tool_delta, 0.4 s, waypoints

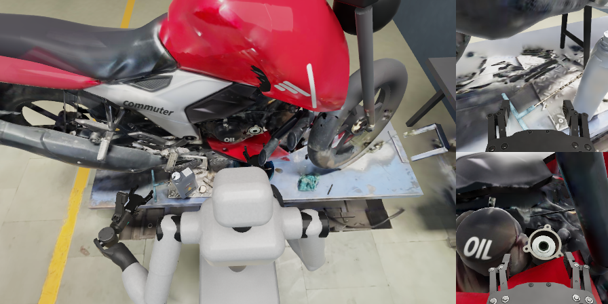R 96 912 541, -22 -80 56, 97 -24 4, 72. L -426 1119 434, 32 28 91, 94 3 -34, 72. Camera 1308, -2 87 50, 100 2 0

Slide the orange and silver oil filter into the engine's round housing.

done
